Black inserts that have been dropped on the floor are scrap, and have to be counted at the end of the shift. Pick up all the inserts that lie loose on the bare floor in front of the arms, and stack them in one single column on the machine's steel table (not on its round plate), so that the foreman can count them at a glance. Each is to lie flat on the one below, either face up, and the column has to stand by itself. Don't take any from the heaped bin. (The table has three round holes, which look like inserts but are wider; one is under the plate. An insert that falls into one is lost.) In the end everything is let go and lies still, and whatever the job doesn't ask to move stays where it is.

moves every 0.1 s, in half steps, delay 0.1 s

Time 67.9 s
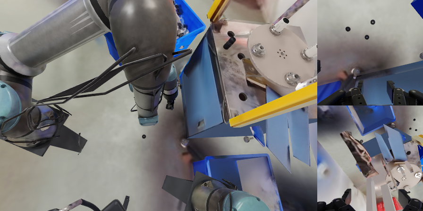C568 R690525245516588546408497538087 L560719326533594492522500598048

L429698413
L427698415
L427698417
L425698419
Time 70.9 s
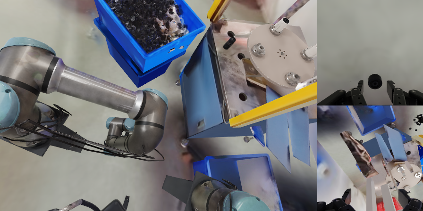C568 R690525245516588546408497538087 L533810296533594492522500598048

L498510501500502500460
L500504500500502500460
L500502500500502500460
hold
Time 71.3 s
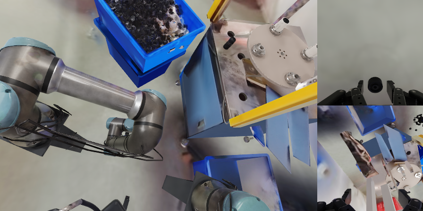C568 R690525245516588546408497538087 L533811296533594492522500597036

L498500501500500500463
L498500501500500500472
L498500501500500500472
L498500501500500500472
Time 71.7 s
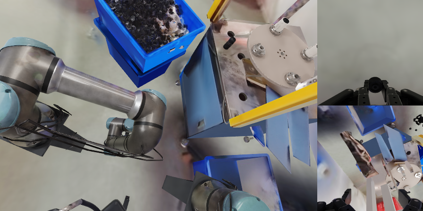C568 R690525245516588546408497538087 L533812296533594492522500597028

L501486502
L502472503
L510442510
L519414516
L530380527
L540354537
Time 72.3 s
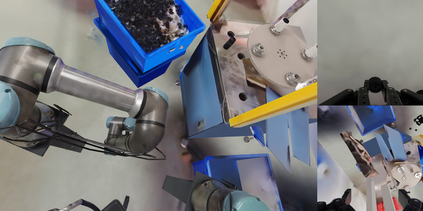C568 R690525245516588546408497538087 L534806297533594492523500597028

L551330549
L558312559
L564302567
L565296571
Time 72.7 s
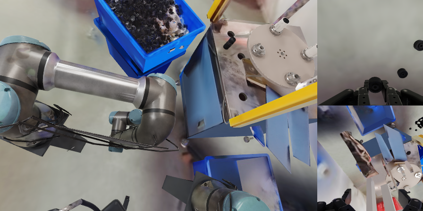C568 R690525245516588546408497538087 L541784304533594492523500597028

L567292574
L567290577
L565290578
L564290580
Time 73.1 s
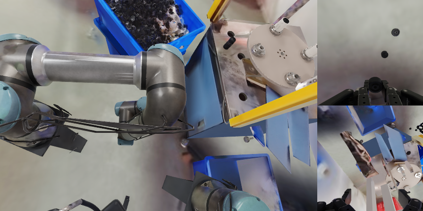C568 R690525245516588546408497538087 L549760312533594492523500597028

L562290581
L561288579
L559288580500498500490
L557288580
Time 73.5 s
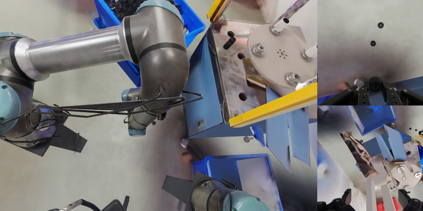C568 R690525245516588546408497538087 L557735322533594492522500597028

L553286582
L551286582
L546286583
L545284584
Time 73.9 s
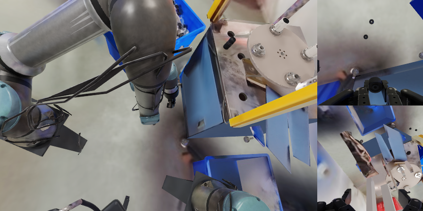C568 R690525245516588546408497538087 L564710332533594492522500598028

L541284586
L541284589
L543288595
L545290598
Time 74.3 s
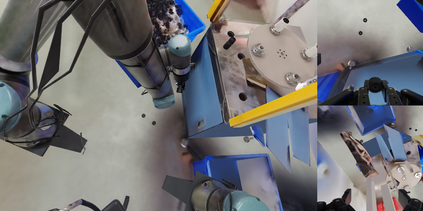C568 R690525245516588546408497538087 L569685342533594492522500598028

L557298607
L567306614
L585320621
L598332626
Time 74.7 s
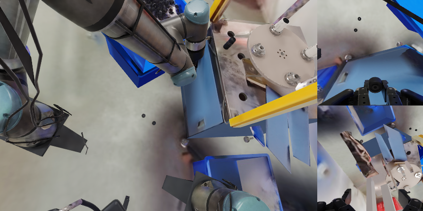C568 R690525245516588546408497538087 L576662355533594492522500598028

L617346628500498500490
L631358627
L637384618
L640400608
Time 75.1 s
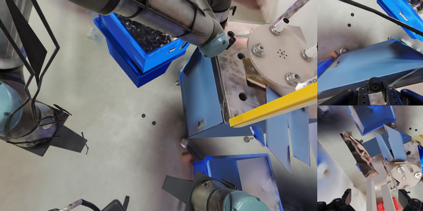C568 R690525245516588546408497538087 L591644370533594493521500598028

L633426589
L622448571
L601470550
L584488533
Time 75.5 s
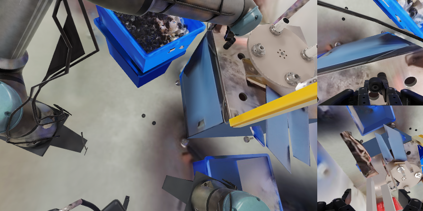C568 R690525245516588546408497538087 L607635381533594493521500598028

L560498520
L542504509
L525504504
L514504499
